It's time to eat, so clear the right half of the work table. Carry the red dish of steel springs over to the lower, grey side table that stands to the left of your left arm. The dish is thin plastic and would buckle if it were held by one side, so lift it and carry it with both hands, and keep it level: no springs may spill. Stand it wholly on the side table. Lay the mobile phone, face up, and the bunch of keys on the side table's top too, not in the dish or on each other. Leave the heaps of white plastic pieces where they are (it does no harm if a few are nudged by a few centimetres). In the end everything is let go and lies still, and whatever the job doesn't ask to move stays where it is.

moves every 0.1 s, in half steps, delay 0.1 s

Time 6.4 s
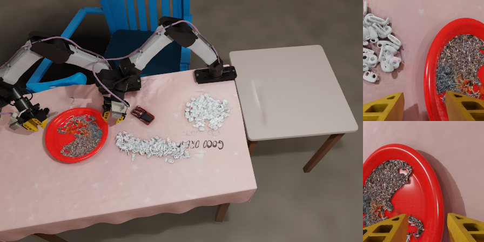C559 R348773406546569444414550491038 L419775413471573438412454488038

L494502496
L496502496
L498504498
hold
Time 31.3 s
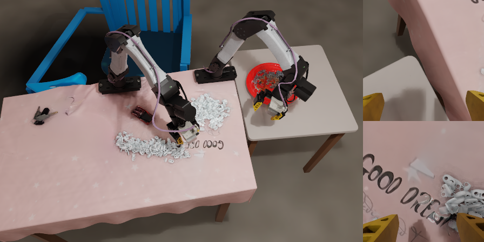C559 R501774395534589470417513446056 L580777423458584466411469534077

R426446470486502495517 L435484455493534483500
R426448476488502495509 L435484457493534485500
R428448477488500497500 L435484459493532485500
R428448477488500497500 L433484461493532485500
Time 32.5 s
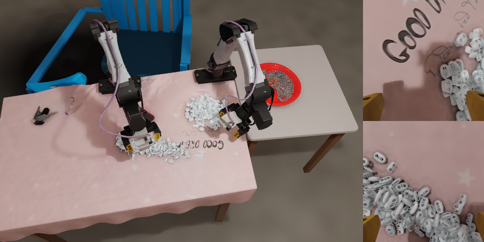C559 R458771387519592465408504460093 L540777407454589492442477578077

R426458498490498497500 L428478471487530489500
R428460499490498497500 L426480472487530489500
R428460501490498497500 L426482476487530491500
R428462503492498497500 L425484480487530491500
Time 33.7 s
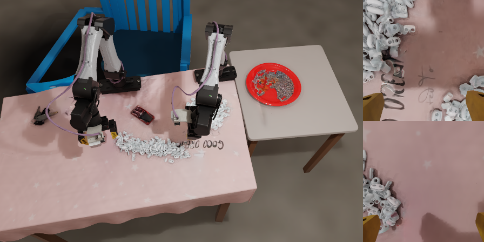C559 R412771392508595470403501476093 L497774407463593508493489599077

R429460515488498499500 L423490508488534495500
R429458513488498501500 L425492514490534495500
R431458511488498501500 L427492517490534495500
R429456511488498501500 L426492519490534495500
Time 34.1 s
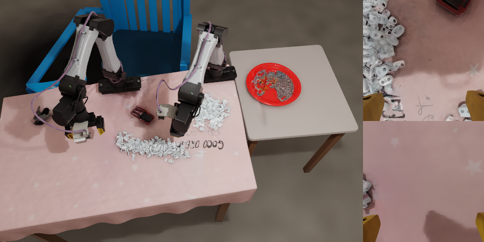C559 R400771397506596472402501480093 L485773409466594510509492599077

R427458511488498501500 L428492525490534495500
R427462515488498501500 L430492527490534495500
R428468519490498501500 L432492529490534495500
R430470521492498499500 L432492529488534497500
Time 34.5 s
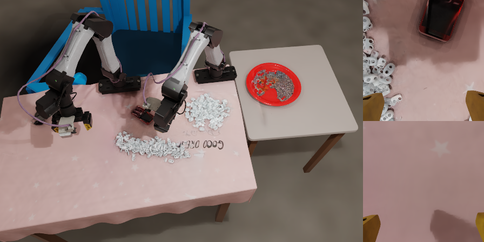C559 R385770402504596473401500486093 L471773415471595514529495595077

R430470519492498501500 L433494531488534497500
R430468521492498501500 L437496533488534497500
R430470525492498501500 L439500534490534497500
R430470529492500499500 L441502534490532497500
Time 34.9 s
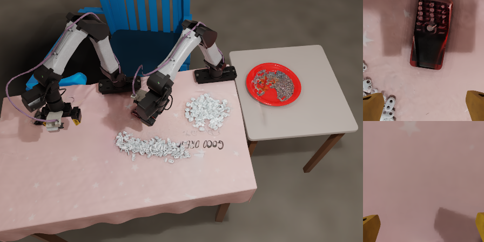C559 R373770409502597475400500491093 L460773423475596515546498589077

R432470531492500499500 L454502527490526499500
R433470533492500499500 L462502519492520499500
R433470533490500501500 L471502510492516501500
R435474535490502501500 L478500500492512501500
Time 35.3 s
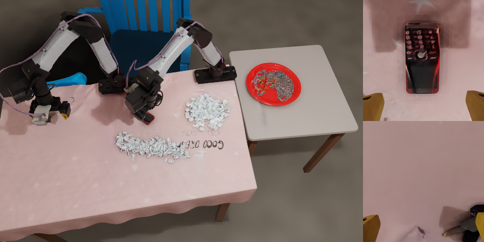C559 R360769417501597477400501497093 L453774429479596517558499582077

R437478539492502501500 L484498495492508501500
R437478537492502501500 L487494489494504504500
R441488536492502501500 L489492487494502504500
R450494530490502501500 L489492487494502504500
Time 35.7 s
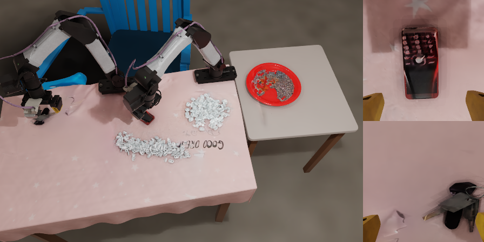C559 R349771426501598479400502503093 L452775430480597517560499580077

R460498525490500501500 L489492487494502504500
R465494513490498503500 L491494489494502504500
R468486502488498505500 L492498493
R470486496487498507500 L496500498
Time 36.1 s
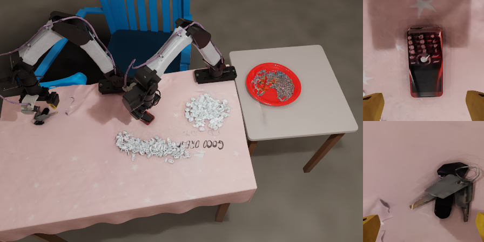C559 R345775433503598480400505507093 L451774429479597515561501580077

R473486492487498507500
R475488490487498507500
R477488490487498507500
R477488490485498509500
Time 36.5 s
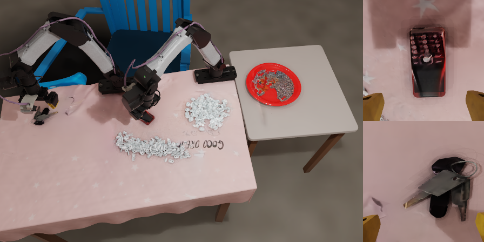C559 R343777434504598481400505508093 L451774428478597514561502579077

R479486490485498509500
R483490489487498507500
R489494489488498503500
R493494487490496503500
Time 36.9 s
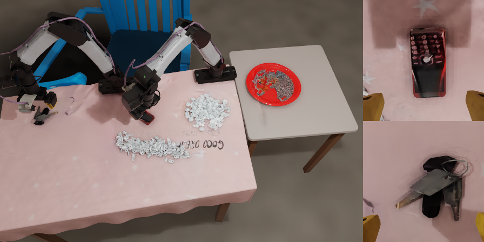C559 R340778435501598479400503508093 L451774428478597514561502579077

R495490488490496503500
R495486488488496503500
R495484488488498503500
R497484488490498503500
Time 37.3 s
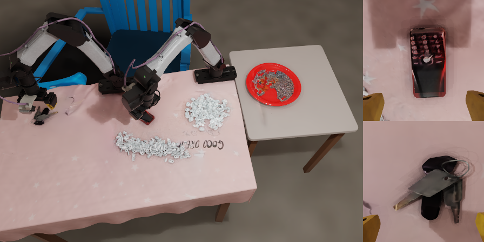C559 R340779435502598479400503508093 L451774428478597514561502579077

R497486488492498503500
R497486490494498504500
R498486494494498504500
R498488496
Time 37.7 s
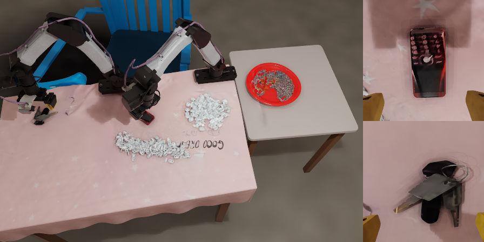C559 R340778434502597476400504507093 L451774428478597514561502579077

R496488498
R498490500
R498492502
R498494502
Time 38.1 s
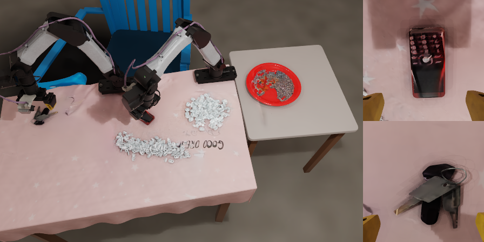C559 R340778433501597474400503506093 L451775428479597514561502579077

hold
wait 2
R498506500 L498504502
R496510500 L498510502
R490522497502496500500 L494526506500500498500
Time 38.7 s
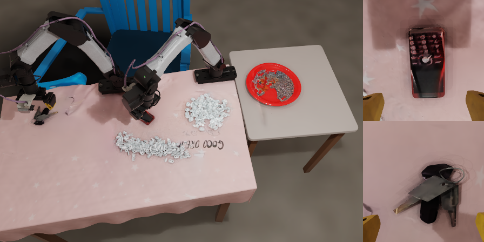C559 R340777433500597474400502506093 L451775429479597514561502579077

R486534495504494498500 L491540507
R485550491504494498500 L487552509
R487560489504496496500 L489558507500496496500
R487556489 L488556503
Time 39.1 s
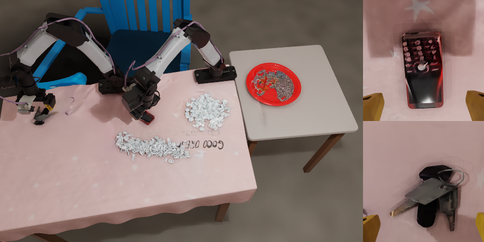C559 R338780433501597474400502505093 L450779431480597515562501578077

R491544491 L490542497
R497542492 L492534497
R503542492504498496500 L492530495
R507546492504496494500 L494530500
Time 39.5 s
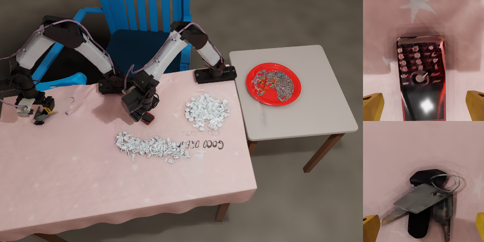C559 R336783432499596474400500505093 L449785432480597514562501579077

R507546492504498494500 L494532500
R507544492504498494500 L496532502
R507542492504498494500 L496530500
R507540492504498494500 L496528500500498496500
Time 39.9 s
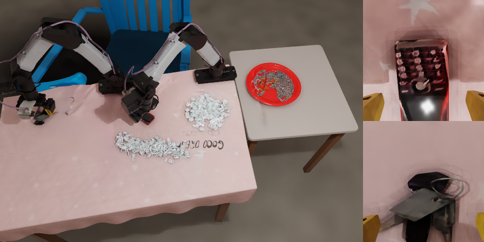C559 R336786431499596474400500504093 L448788432480597514562502579077

R508536495504498494500 L498522500
R510532497504498494500 L500518498
R510528497504500494500 L500514498
R510526497504500494500 L502514498
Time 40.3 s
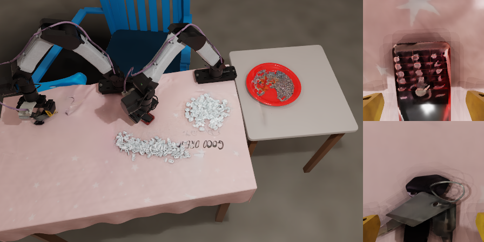C559 R336787431499596474400500504093 L448789433480597514562502579077

R510526497504500494500 L502514498
R510526499504498494500 L502514498
R510522499504500494500 L502512498
R506516502504500496500 L500508498
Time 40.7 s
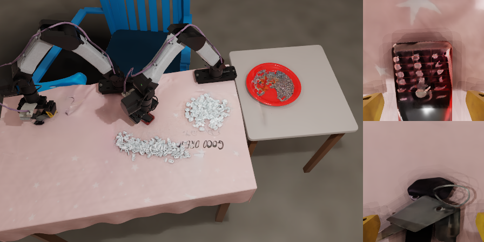C559 R337789430501597474400501503093 L448790433481597514561501579077

R502506502
hold
hold
hold
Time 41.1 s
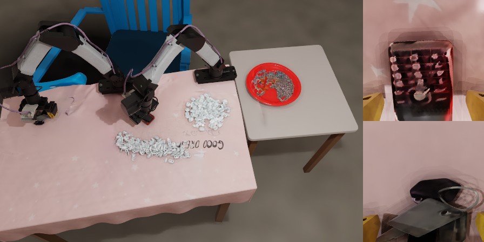C559 R337791430502597475400502503093 L448791433482597514561500579077

hold
R500500500500500498495 L498498498500500500495
R500500500500500498495 L498498498500500500495
R498500500500500500491 L498498498500500500491
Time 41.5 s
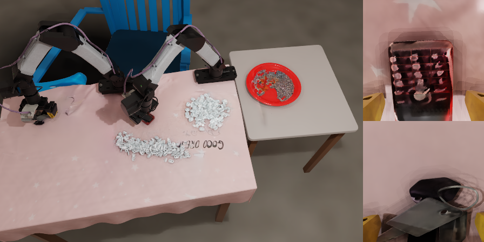C559 R337791431502597476400502503091 L448791433482597514561500579074

R496498500500500500491 L498496498500500500491
R496498500500500500491 L498496498500500500491
R498498500500500500491 L500498500500500500491
R498498500500500500491 L504500502500500500491
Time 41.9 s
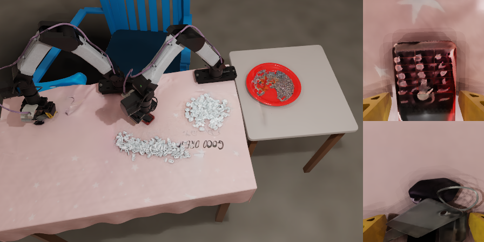C559 R337791431501597476400502503078 L448791432481597514561501579061

R498498500500500500491 L504500502500500500491
R498498500500500500491 L504500502500500500491
R500498500500500500495 L504500502500500500491
R500498500500500500495 L504500502500500500491
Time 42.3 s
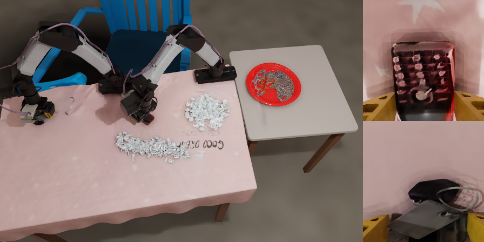C559 R337791431502597476400502503073 L448791432481597514561501579051

R500498500500500500495 L504502502500500500495
R500498500500500500506 L504502504500500500495
L504502504500500500495
L504502502500500498506
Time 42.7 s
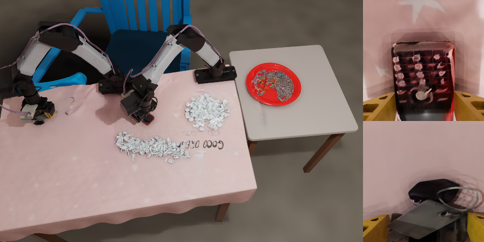C559 R337791431502597476400502503073 L448791432481597514561501579050

L504502502
hold
L504502502
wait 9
R498494500 L502494502
R498488500 L502488502
R502470496 L504470500502498500500
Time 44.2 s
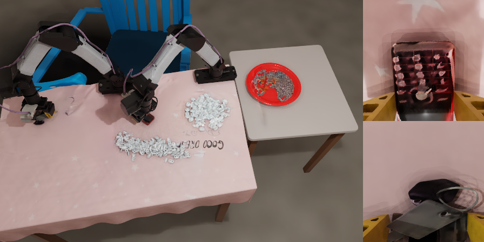C559 R337790431502597476400503503073 L448791432481597513561501580051

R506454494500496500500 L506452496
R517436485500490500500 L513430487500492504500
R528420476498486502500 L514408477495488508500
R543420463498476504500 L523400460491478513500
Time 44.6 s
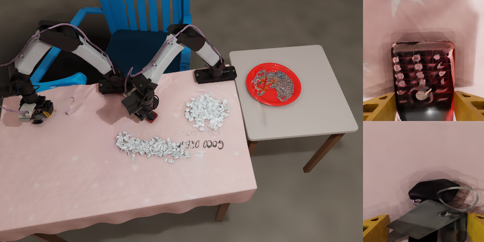C559 R337786429504597476400504502073 L452789435488598518559493580051

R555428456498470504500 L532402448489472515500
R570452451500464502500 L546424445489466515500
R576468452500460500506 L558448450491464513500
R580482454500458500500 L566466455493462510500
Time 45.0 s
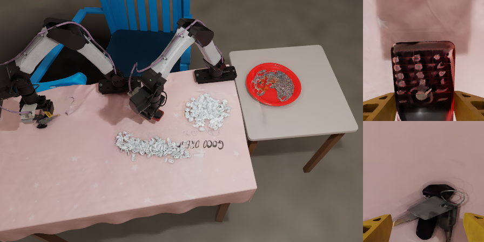C559 R344777421505597476401502487068 L461779429484598513547495588051

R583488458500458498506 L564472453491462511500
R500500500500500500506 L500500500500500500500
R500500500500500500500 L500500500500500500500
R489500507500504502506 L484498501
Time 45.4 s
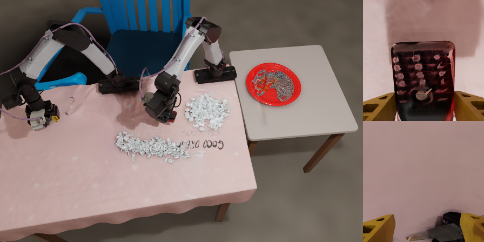C559 R352776415509597478404502472063 L472780427487598514533491594051

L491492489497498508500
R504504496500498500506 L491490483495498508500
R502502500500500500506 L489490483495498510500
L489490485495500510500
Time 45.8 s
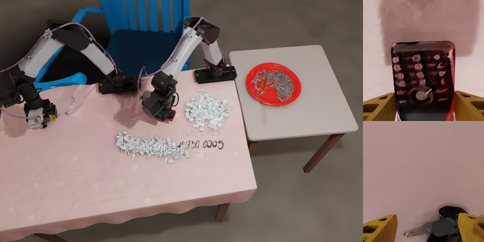C559 R351776416508597478404502474058 L472780428489598516535489593051

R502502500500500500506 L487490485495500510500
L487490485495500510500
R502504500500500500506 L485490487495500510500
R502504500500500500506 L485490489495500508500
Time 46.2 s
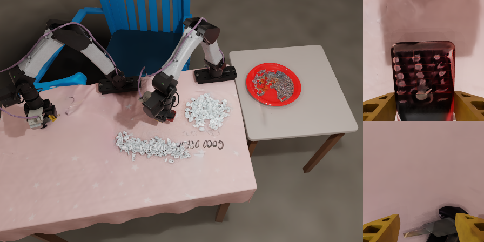C559 R351776416508597478404502474053 L472780428488598515534490594051

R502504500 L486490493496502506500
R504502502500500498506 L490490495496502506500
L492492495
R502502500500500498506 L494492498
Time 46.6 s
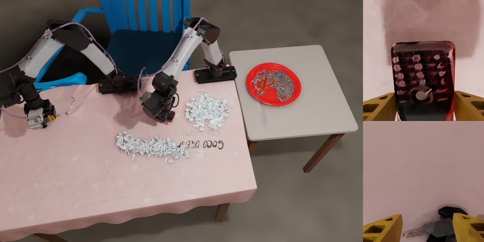C559 R351776416508597478404502473048 L471780427486598514534491594051

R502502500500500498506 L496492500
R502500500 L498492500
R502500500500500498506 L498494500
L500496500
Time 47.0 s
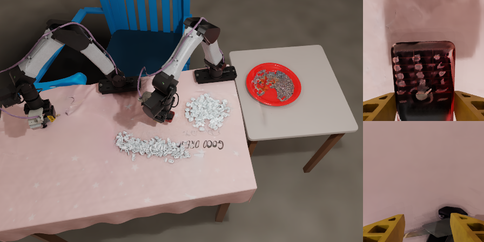C559 R351776416508597478404502473044 L470780426485598514534492594051

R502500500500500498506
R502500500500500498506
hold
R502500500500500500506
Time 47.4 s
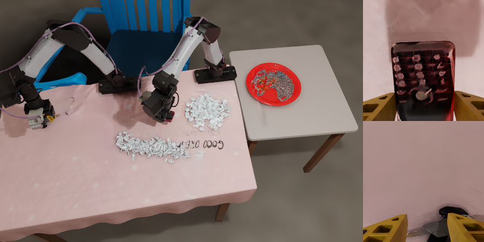C559 R351776416508597478404502473039 L470779426485598513534493594051

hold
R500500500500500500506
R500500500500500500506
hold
